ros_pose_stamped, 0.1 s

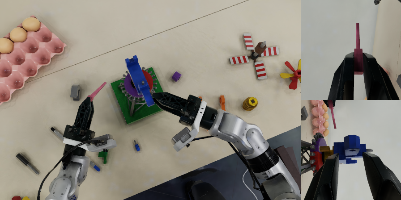R 321 -27 164, 66 75 0, 0 0 100, 29. L 376 123 127, 83 -54 10, 3 -14 -99, 10. Camera 141 53 829, 26 -9 -96, -33 -94 0
right_pose: {position: {x: 0.3212, y: -0.0272, z: 0.1645}, orientation: {x: 0.251, y: 0.661, z: 0.661, w: 0.250}}
right_gripper: {position: 0.0290}
left_pose: {position: {x: 0.3762, y: 0.1226, z: 0.1265}, orientation: {x: -0.348, y: 0.572, z: -0.669, w: 0.321}}
left_gripper: {position: 0.0097}

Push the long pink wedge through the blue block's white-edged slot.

right_pose: {position: {x: 0.3209, y: -0.0254, z: 0.1661}, orientation: {x: 0.251, y: 0.659, z: 0.663, w: 0.251}}
right_gripper: {position: 0.0283}
left_pose: {position: {x: 0.3858, y: 0.1121, z: 0.1352}, orientation: {x: -0.282, y: 0.625, z: -0.673, w: 0.278}}
left_gripper: {position: 0.0000}
